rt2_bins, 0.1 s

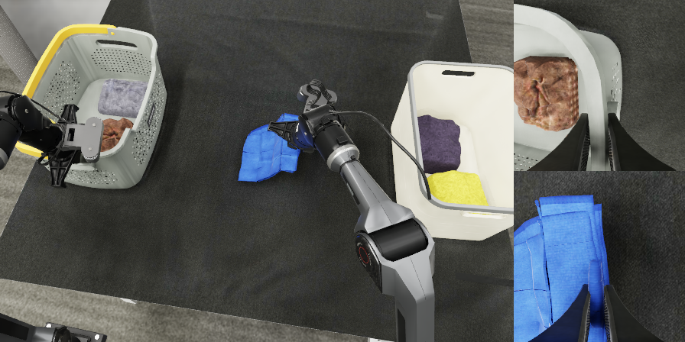R 507 -96 98, 40 11 -91, -9 -98 -16, 9. L 364 345 178, 24 -12 -96, -97 -7 -23, 11. Camera -15 -58 922, 46 6 -89, 12 -99 0

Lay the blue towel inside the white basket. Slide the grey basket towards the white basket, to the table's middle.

0 128 128 128 128 128 128 255 128 128 128 128 128 128 255
